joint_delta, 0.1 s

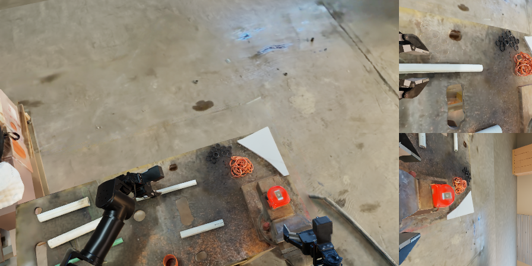R joints 22 -8 -25 -152 14 72 50, 355 -338 245, 79 19 -58, 24 -97 0, 107. L joints -25 25 -29 -82 -24 34 -68, 521 176 73, 22 -45 -86, -95 -31 -8, 42. Camera 80 -5 1337, 49 1 -87, 2 -100 0

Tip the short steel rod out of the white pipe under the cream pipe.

L500494499526501479515501
